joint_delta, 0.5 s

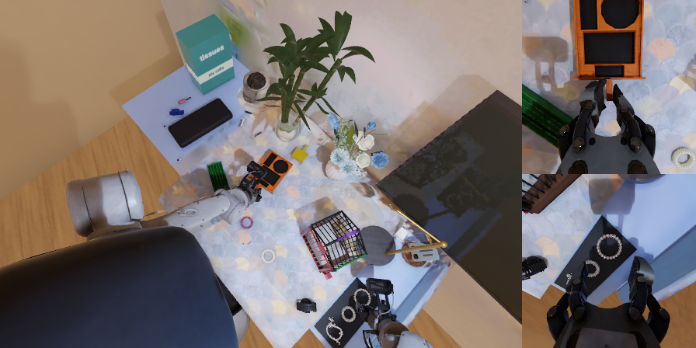R joints 20 -64 -67 -67 9 -28 14, 518 -248 68, 17 30 -94, 87 -50 0, 76. L joints 104 -93 -84 -117 96 32 -56, 346 283 49, 54 30 -79, 49 -87 0, 11. Camera 230 -11 1020, 15 33 -93, 91 -41 0

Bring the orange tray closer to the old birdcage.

R500500500500500500500501 L570607492456386323544489
